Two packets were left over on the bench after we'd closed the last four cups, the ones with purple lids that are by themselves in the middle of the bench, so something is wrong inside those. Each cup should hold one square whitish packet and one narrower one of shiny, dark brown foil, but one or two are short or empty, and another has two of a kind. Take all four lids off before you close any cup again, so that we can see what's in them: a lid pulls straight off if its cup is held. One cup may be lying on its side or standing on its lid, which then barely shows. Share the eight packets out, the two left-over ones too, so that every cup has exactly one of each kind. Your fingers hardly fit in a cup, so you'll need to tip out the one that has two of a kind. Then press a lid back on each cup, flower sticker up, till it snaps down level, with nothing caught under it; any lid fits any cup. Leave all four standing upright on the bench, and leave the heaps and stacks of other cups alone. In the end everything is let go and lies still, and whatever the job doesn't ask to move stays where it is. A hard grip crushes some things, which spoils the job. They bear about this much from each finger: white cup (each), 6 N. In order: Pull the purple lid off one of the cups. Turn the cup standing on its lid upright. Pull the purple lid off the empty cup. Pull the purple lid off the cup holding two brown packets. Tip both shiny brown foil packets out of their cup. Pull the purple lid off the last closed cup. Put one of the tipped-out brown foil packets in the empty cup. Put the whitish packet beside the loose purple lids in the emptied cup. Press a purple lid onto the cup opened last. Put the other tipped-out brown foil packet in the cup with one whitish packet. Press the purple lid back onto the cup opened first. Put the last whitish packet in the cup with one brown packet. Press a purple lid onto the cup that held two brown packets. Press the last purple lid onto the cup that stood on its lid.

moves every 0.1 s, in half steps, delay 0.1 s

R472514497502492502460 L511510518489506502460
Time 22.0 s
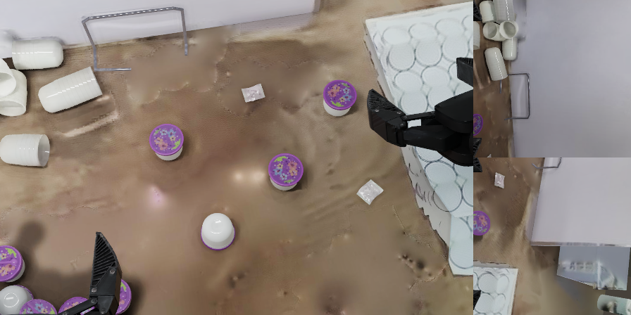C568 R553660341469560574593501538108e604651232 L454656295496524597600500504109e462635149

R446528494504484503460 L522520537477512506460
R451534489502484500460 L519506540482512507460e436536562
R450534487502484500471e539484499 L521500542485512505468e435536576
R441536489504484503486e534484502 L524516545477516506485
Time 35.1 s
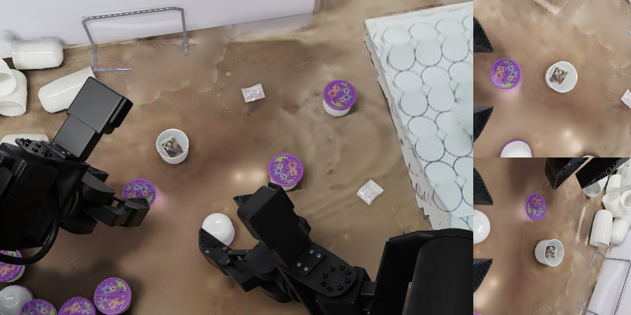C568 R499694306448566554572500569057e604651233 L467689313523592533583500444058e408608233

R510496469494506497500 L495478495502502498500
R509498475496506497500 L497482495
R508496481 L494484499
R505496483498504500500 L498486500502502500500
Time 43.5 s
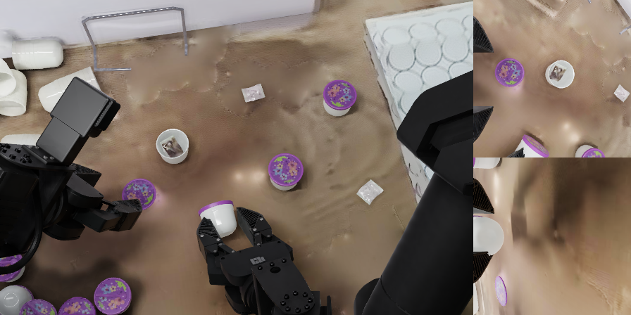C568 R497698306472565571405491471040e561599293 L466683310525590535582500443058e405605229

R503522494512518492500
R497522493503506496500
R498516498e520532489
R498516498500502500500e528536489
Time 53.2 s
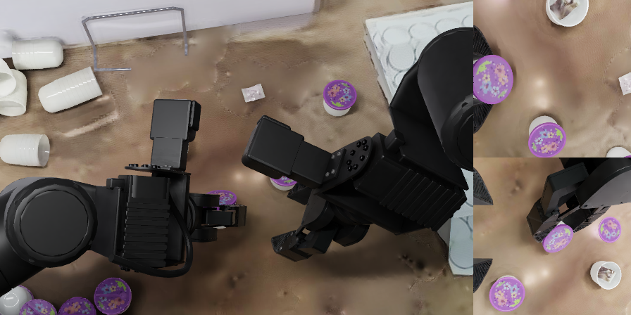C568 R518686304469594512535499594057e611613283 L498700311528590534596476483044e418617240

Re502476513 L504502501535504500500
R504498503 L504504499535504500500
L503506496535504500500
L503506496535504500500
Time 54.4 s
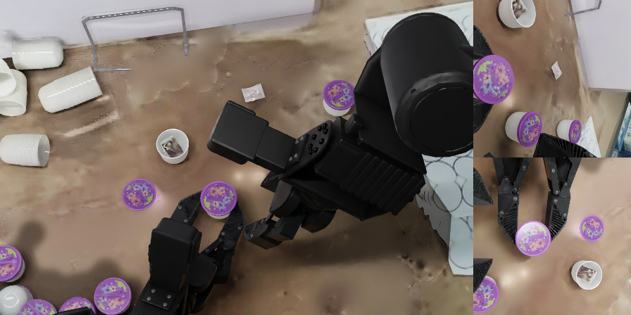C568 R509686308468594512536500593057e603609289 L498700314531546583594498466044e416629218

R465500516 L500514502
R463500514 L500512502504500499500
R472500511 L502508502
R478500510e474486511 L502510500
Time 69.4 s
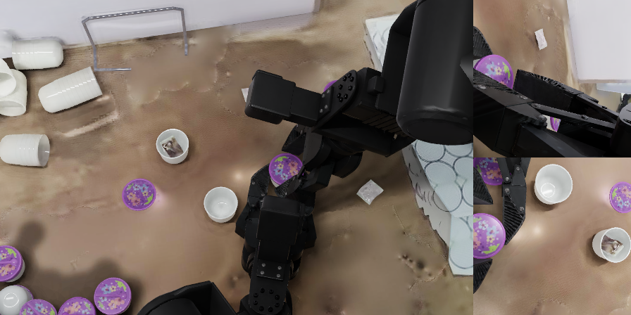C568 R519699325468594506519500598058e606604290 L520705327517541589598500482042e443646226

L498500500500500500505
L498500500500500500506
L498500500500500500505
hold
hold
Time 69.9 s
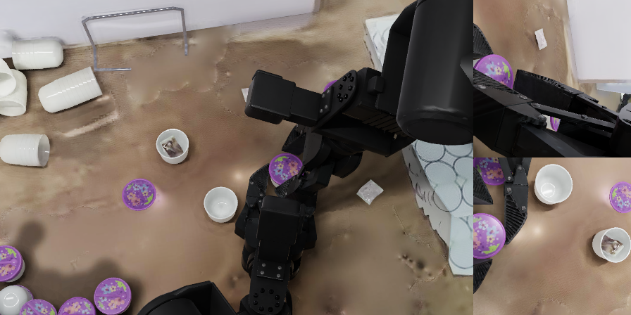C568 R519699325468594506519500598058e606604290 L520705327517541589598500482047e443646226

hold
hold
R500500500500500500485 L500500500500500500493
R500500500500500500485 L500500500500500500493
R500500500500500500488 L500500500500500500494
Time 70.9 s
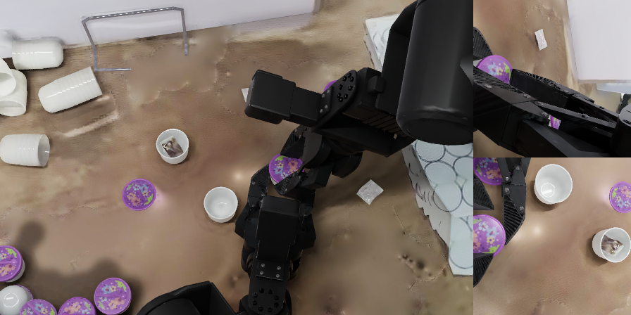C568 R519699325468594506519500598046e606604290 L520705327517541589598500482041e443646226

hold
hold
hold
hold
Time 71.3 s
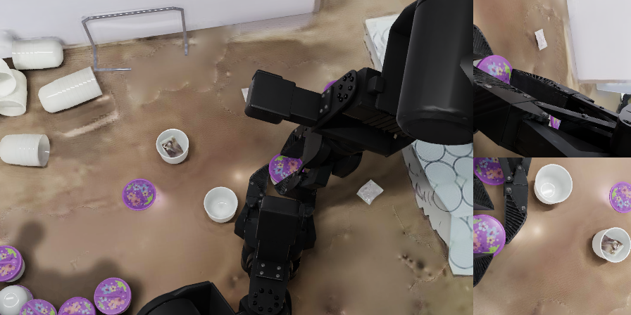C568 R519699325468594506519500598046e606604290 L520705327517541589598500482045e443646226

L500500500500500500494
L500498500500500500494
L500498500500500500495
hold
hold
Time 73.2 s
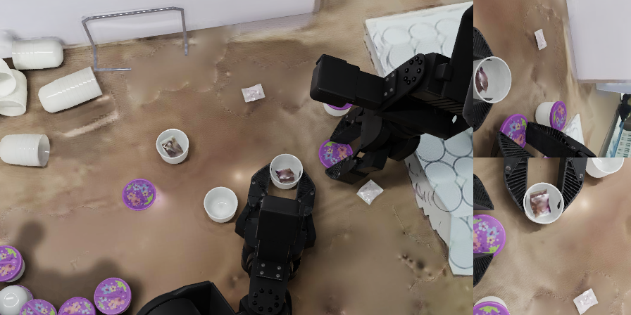C568 R537702332468594507519500598046e617601285 L520704327517541589598500482041e443646226

R504520501e501516494
R500512498
R498510500
R498512500
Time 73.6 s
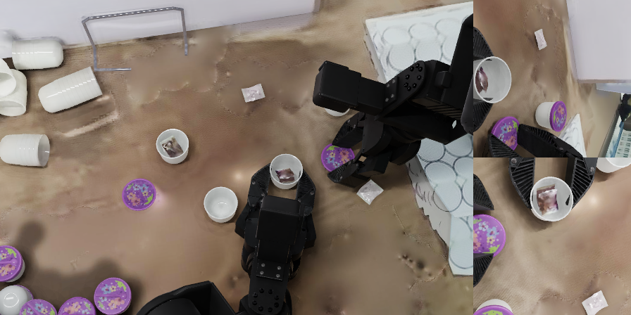C568 R538706332468594506519500598046e617603285 L520704327517541589598500482041e443646226

R498514500
R500512500
R500506498
hold
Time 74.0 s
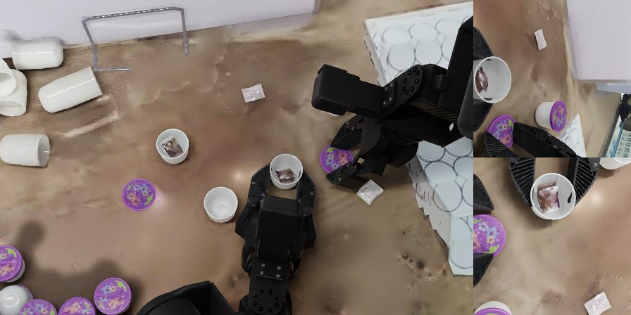C568 R538708332468594506519500598046e616604285 L520704327517541589598500482041e443646226

hold
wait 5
R500502498500500500514 L496474491497498495500
R500502498500500500512 L489446480496498489500
R500502498500500500509 L496450487499500492500
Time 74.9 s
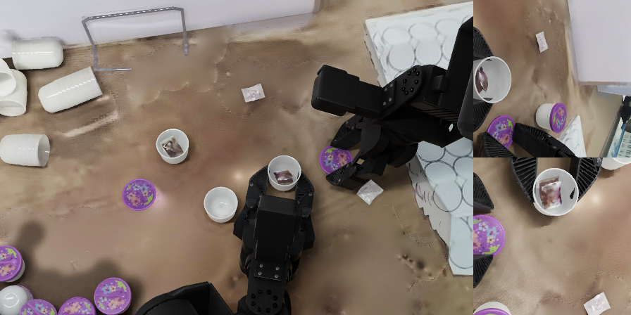C568 R538708332467594506519500598052e616604285 L519702326517543589598497483041e441645225

L489468472498500487500
L481472450495498481500
L475478447495498481500
L478488443495498481500
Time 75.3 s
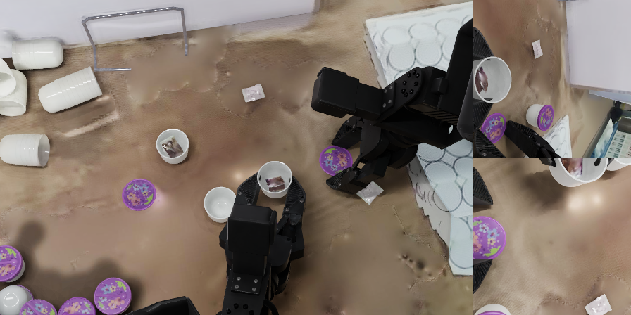C568 R538708332468594506519500598058e616605284 L516695319520542588598488484041e433643220

L473496436493498480500
L472502432493498482500
L472502432493500480500e468486431
L472502428494500479500e468484429
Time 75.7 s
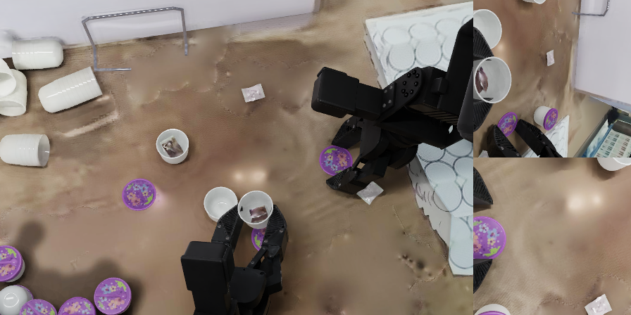C568 R538708332468594506519500598058e616605284 L510693308524543587596474486041e425640210

L468502431493496480500
L473512434493498480500
L473524434493498480500
L473530436493498482500
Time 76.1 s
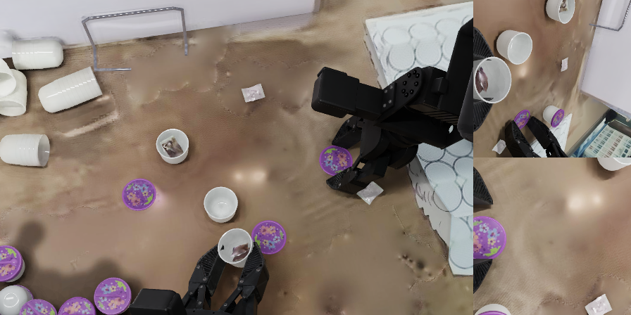C568 R538708332468594506519500598058e616605284 L504694295529542586591460488041e419636199

L485520461485484459500
L497508485475468435500
L503500496473462426500
L507496497473464426500
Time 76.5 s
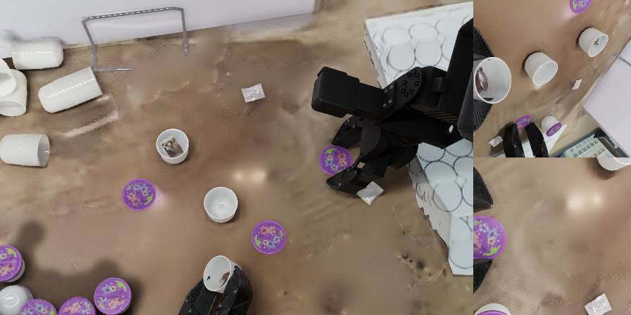C568 R538708332467594506519500598058e616604284 L500698289531542585572431508041e420635191

R500496500 L504496499473464426500e526512458
R500490500 L504494499475462426500e526512456
R502488500 L502496498473462426500
R500488502 L502496498473462426500
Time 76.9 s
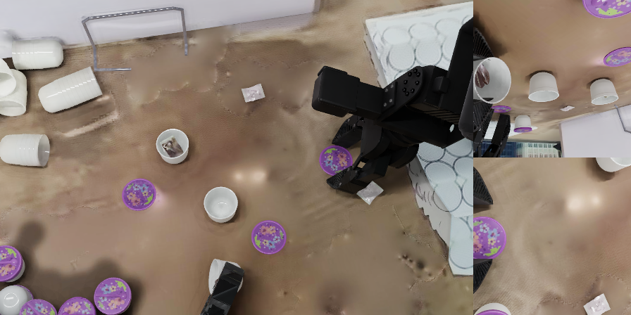C568 R538707332467594507519500598058e616604284 L500698289531543585522410538041e424638185

R500488502 L519490509482470442500
R500488500 L538492515487480459500
R500488500 L547494519488484465500
R500488498 L545494518490482468500e557532486
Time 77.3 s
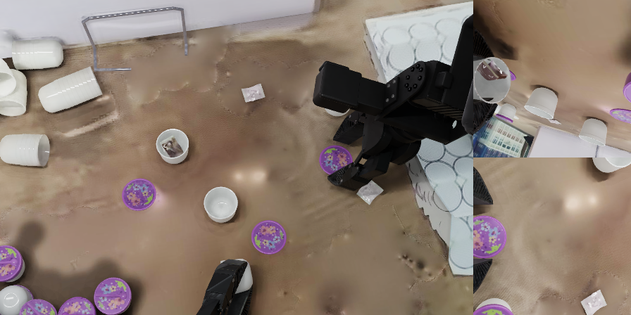C568 R538705332468594507519499598058e617603285 L505698290531543585479416550041e430641181

R498486500 L546496516490482466500e562530483
R500486500 L546500515488482465500
R498486500 L543500518488482467500
R500486498 L545498518488482465500
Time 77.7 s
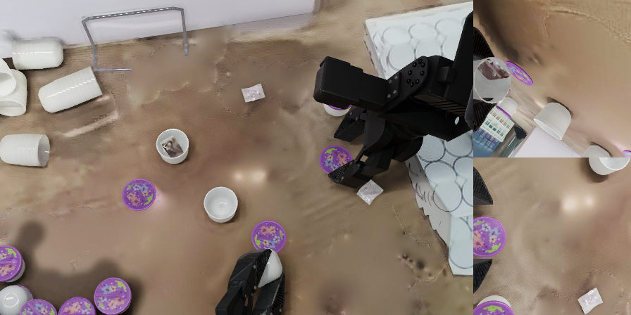C568 R538703332468594507519499598058e618602285 L514698294531543585454428553041e441646179

R498486498 L540498515490484468500
R500486500 L532498512491486474500
R500488500 L526498511491490480500
R500492500 L515498507496494489500
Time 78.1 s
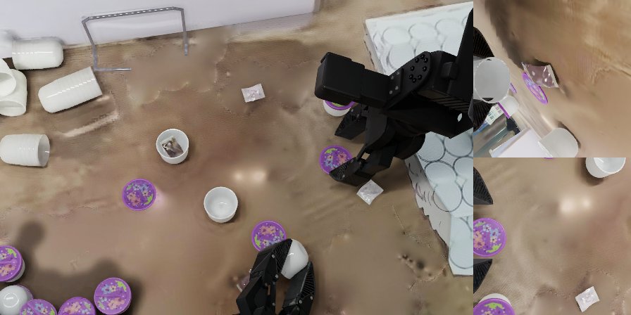C568 R538700332468594507519499598058e618601285 L521698296531543585436444552041e450650178

R500494500 L511500506498494489500
R500494498 L513502504496494489500
R500494498 L515500505496494489500
R498494498 L515500505496494489500
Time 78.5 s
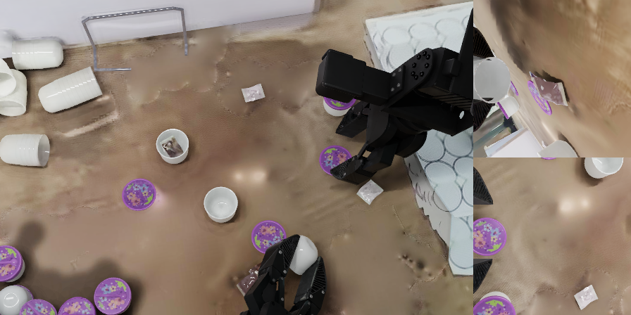C568 R538699332468594507519499598058e618600285 L524698298531542585430450551041e454651178

R498494500 L515500505496494489500
R500494500 L515498505496494489500
R500494500 L509498504497496491500
L504498501
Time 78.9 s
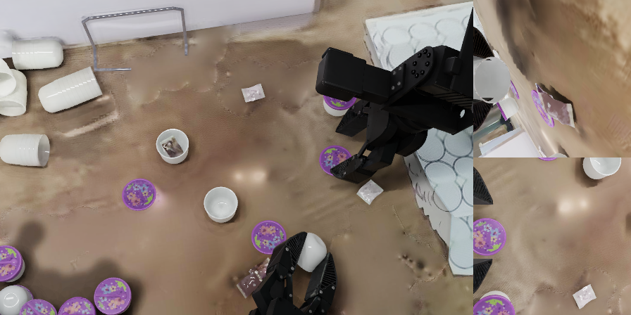C568 R538698332468594507519499598058e619600285 L527698299531543585425457550041e458651178

hold
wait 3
L502498500512516535500
L502498502526534570500
L504498501532544581500
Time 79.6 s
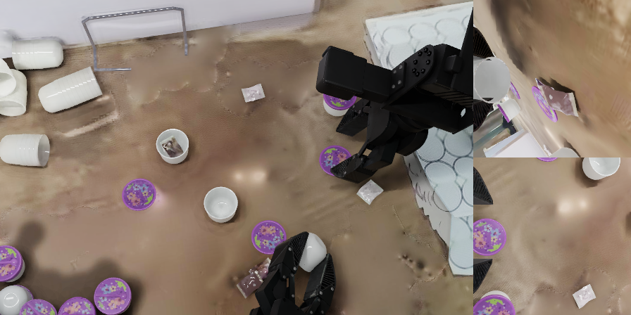C568 R538698332467594507519500598058e619600285 L527698299530543585436443552041e456652181

L504500499530544583500
L504502499529542585500e465498557
L506500499532542583500e470496552
L503506496530542583500
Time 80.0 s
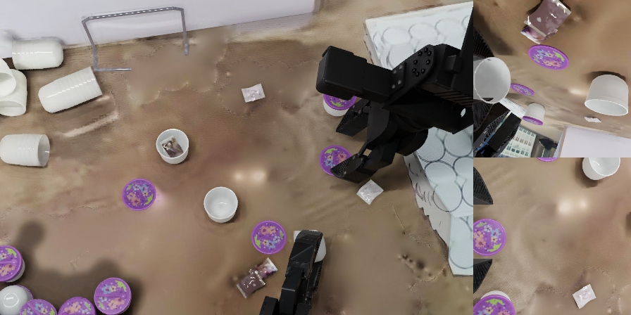C568 R538698332467594507519500598058e619600285 L527697299531542585498411545041e447652194

L498506500530542583500
L500502502532542583500
L498504502532542583500
L498504502530542583500e463480544
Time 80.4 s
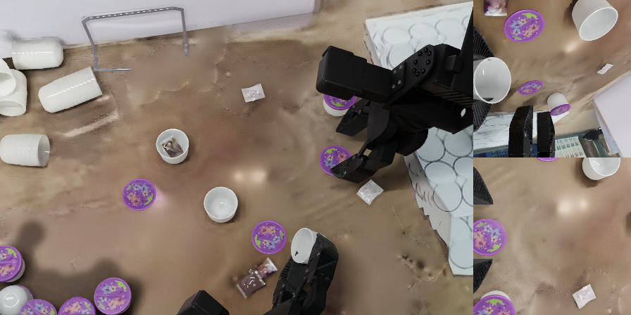C568 R538698332467594507519500598058e619600285 L528697298531542585560422517041e440649204

L495502503531542585500e464478542
L492502521523530561500
L491502539516518537500
L489502547511514528500
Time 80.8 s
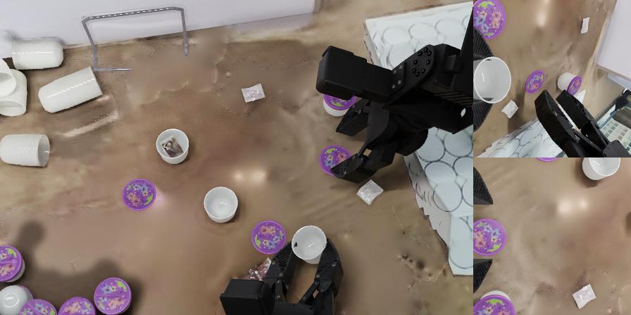C568 R538698332467594507519500598058e619600285 L528698300531542585591460487041e435645213

L490504545511514528500
L491500547513514529500
L492504545513514531500
L495500530507508518500
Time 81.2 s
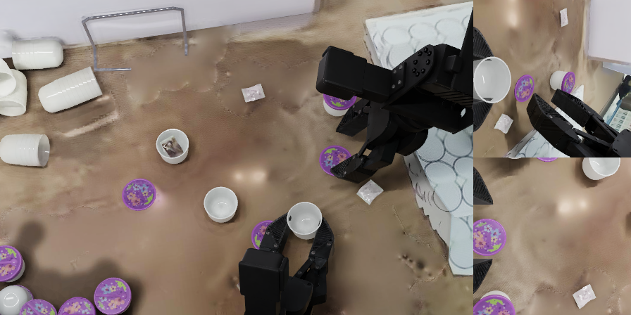C568 R538698332467594507519500598058e619600285 L526699309531542585595480475041e433643221

L493502525507508516500
L496506524507510520500
L495504528507508520500
L499506518506506511500e505502505
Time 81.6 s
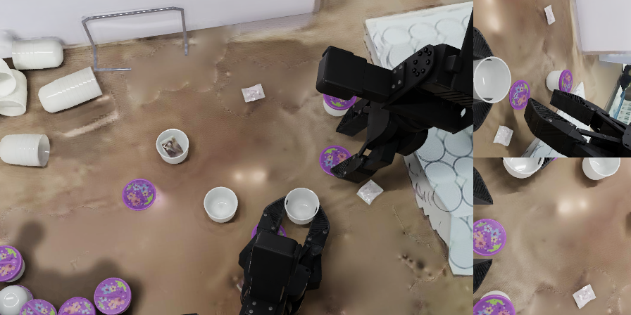C568 R538698332467594507519500598058e619600285 L525700314531542585595494468041e433641225

L498512510503504505500e507506495
L495518505
L497514506502500502500
L499514506
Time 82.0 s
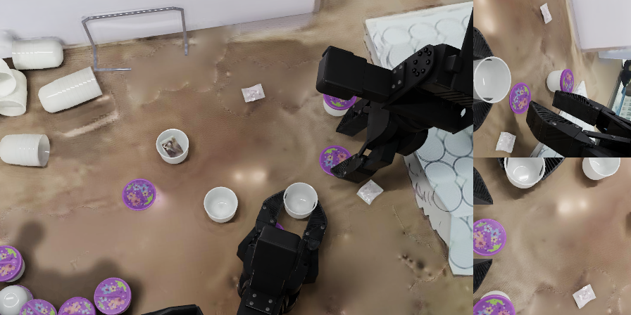C568 R538698332467594507519500598058e619600285 L525703316532542585594498466041e434642226

L501514504502502502500
L500508502
hold
hold
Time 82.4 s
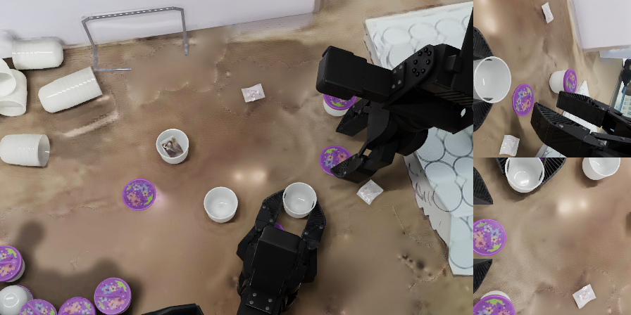C568 R538698332467594507519500598058e619600285 L525704317532542585594500465041e435642226

hold
R499492514500510500500 L500500500500500502518
R501486527500522500500 L500500500500500502518
R499480536502528500500 L493486480500500500515
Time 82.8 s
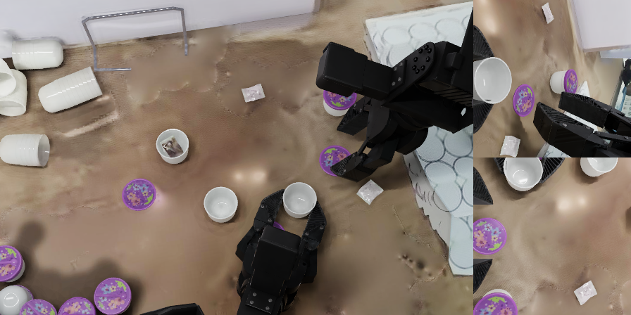C568 R538697334468594508524500597058e618600285 L525705317531542585594500465048e435642226

R500480535500528500500 L487474461500500500506
R499480536500528500500 L489460470500506500500
R501480537502528500500 L498446487500514500500
R500484533502524500500 L505446529500520498500
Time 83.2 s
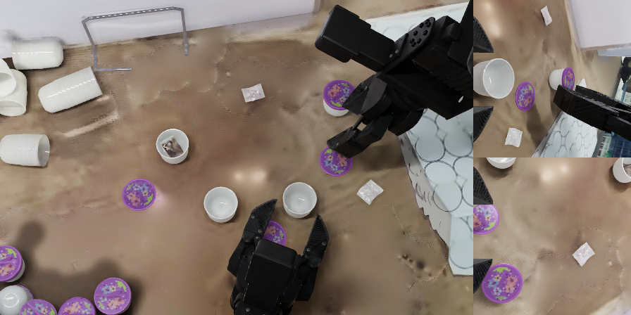C568 R539693340470594514543500590058e616601286 L523699311534542584593500462058e430639225

R501486529500522502500 L510456557502524500500
R500488522500518502500 L505466560504518501500
R502490523500518500500 L507482564502516500500e505488527
R500490522500518500500 L512496567500520500500
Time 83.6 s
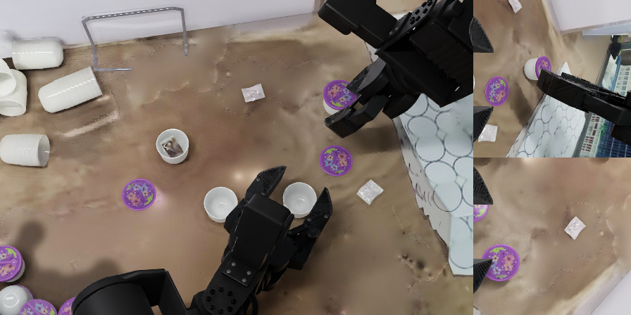C568 R539690346472594519555500583058e614602287 L526692320547542578586500448058e426633231

R500488524500518500500 L511494575502518500500
R502488525500518500500 L510496577502518502500
R500488522500518500500 L515498574500520502500
R500490520500518500500 L509496571502518500500
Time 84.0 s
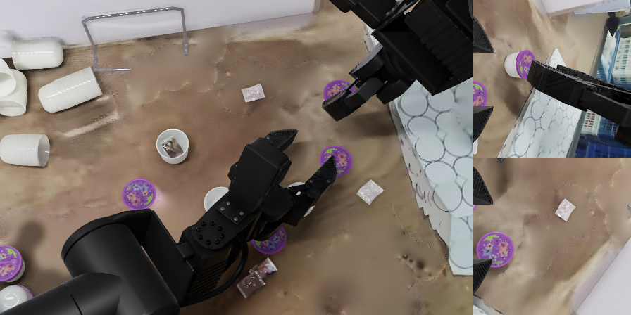C568 R539687350475594522566500576058e611603288 L530692333558542569577499436058e430632238

R499494514500512500500 L503496549502510500500
R502496513500510500500 L503504537502508500500
R502496511500510500500 L508508532500510500500
R502496511500508500500 L504510533500508502500
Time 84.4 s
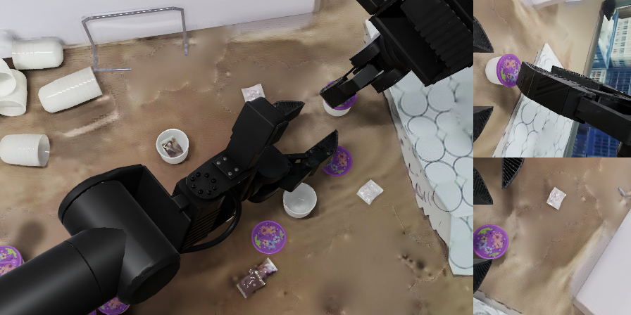C568 R539685353477594524572500569058e609603289 L531692342565542564570499429058e435630245

R501498508500506500500 L503506527502506500500e523506510
R501498508500506498500 L502504521502506500500e521508506
R501498506 L501506516
R499498506500504500500 L503506517500504500500
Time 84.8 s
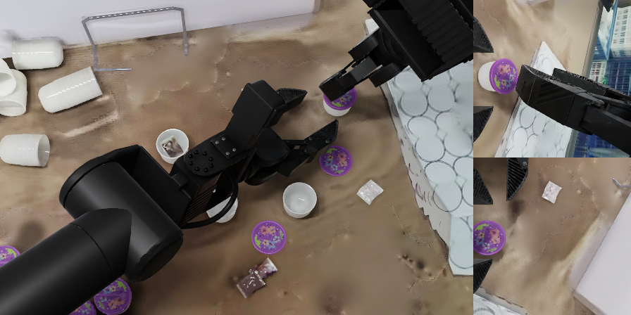C568 R539685354478594525575500566058e608604289 L532694346568542561567500425058e439631247

R501498506 L505504515
R501498506500506500500 L501502516500504500500
R501498506 L502502513
R499500504 L500500510
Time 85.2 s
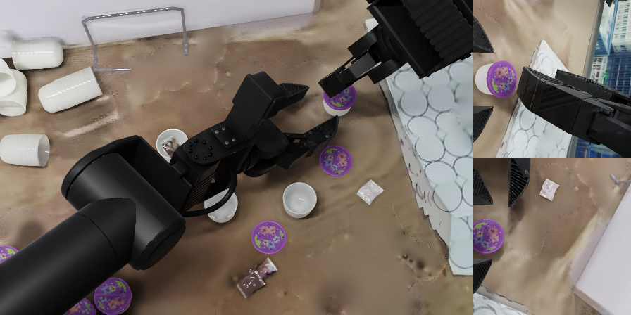C568 R539684355479594526577500564058e607604289 L533695349569542558564499423058e442631249

L501498504
hold
hold
R502524500 L515514509
R504544499 L526530515
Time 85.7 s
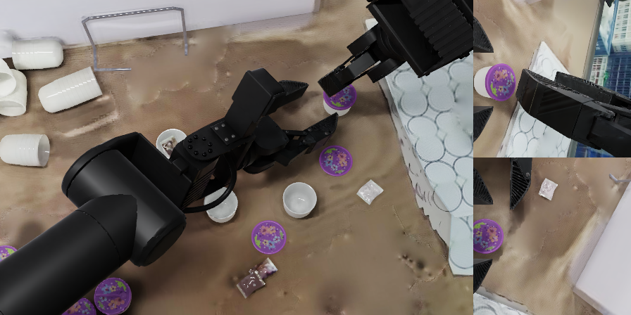C568 R539685356479594526577500564058e607604289 L533696350569542558564500423058e444631250

R506554489 L528536513
R504546489 L519532509
R503528492 L511520506
R503522496 L511514506
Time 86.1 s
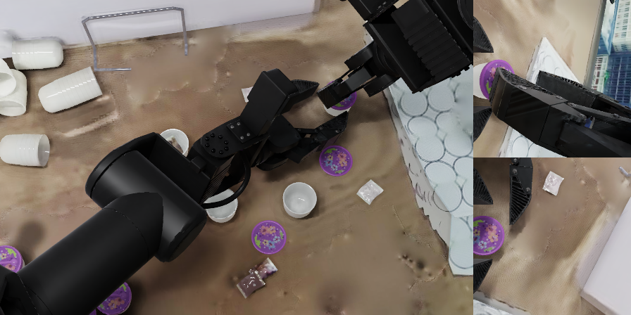C568 R540692355479594526577500564058e607607288 L538701353570542558564500423058e453633252

R500522498 L513514508
R501524496 L513512506
R501520496 L511510506
R502518498 L509510508
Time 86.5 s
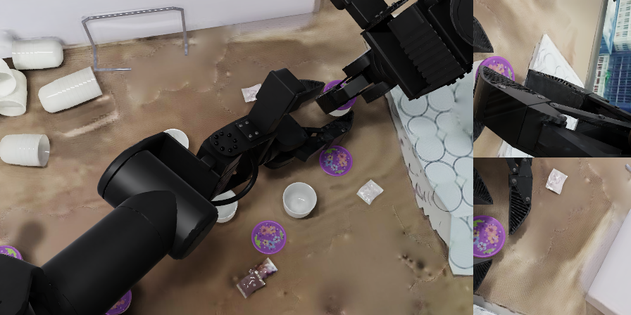C568 R540696355479594526577500564058e606608288 L540703354570542558564500423058e458633253

R502518498 L509510508
R503518496 L509510506
R501514496 L506508503
R500508498 L504504501
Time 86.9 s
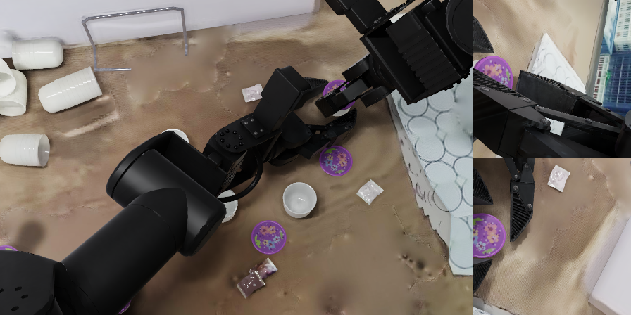C568 R540699355479594526577500564058e606609287 L542704356570542558564500423058e463633254

R500504498
hold
hold
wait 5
L500500500500500500484
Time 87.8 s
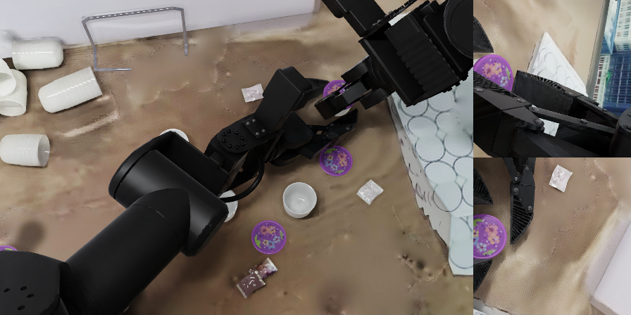C568 R540699354479594526577500564058e606609287 L542705356570542558564500423058e463633254

L500500500500500500484
L500500500500500500487
L500500500500500500494
hold
